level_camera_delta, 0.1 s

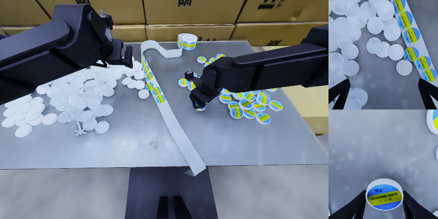R 149 378 240, -1 100 0, 78 1 62, 52. L -177 261 338, 2 92 39, 100 0 -6, 99. Base. Camera 428, -1 87 49, 100 1 0

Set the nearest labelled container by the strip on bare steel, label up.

R514508483499492499480 L500500500500500500500 B500500500
